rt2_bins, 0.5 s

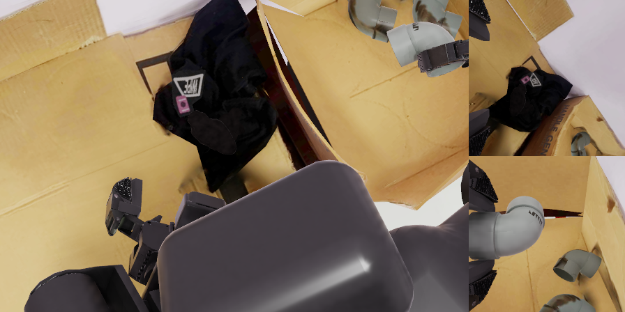R 217 -439 111, 40 36 -84, -29 -82 -49, 58. L 288 -11 196, 62 -45 -64, -74 -60 -30, 82. Camera 69 59 1149, 21 -16 -97, -62 -79 0

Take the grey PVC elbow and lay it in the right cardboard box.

0 124 121 71 126 129 124 124 128 128 128 128 128 128 0
